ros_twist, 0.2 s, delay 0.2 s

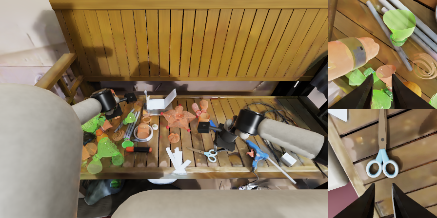R 412 -154 71, 4 15 -99, 94 -33 -1, 22. L 570 289 112, 42 9 -90, -80 -43 -42, 24. Base. Camera 65 61 657, 70 0 -72, 0 -100 0

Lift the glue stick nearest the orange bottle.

right_twist: {linear: {x: 0.000, y: 0.000, z: 0.000}, angular: {x: 0.00, y: 0.00, z: 0.00}}
right_gripper: {position: 0.021}
left_twist: {linear: {x: -0.040, y: 0.052, z: -0.043}, angular: {x: -0.74, y: -0.15, z: 0.84}}
left_gripper: {position: 0.024}
cmd_vel: {linear: {x: 0.000, y: 0.000}, angular: {z: 0.00}}
